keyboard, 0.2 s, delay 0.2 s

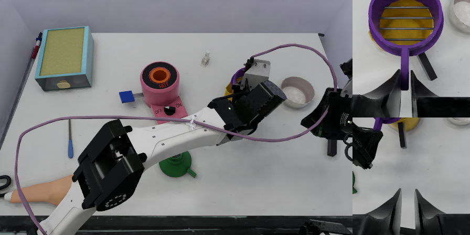R 309 505 289, -19 66 72, 98 22 5, 14. L 201 604 402, 29 50 81, 95 -10 -28, 10. Camera 727, 0 86 51, 100 -1 0

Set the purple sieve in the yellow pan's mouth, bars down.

R> d4 s4 i1 l3 L> d5 r1 w4 x10
